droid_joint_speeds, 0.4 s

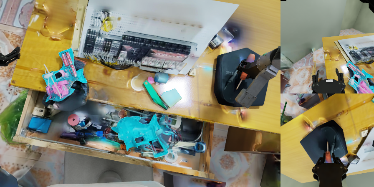R joints 110 75 -131 -86 -24 -38 55, 410 -477 186, 14 -11 -98, 58 82 -1, 27. L joints 8 20 -20 -117 1 53 -42, 469 317 239, 79 -24 -57, -30 -95 -1, 70. Camera 153 0 966, 23 -12 -97, -3 -99 12

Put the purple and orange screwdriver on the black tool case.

[-0.21, -0.01, 0.13, 0.04, -0.07, 0.03, -0.08, 1.00, 0.00, 0.00, 0.00, 0.00, 0.00, 0.00, 0.00, 0.00]
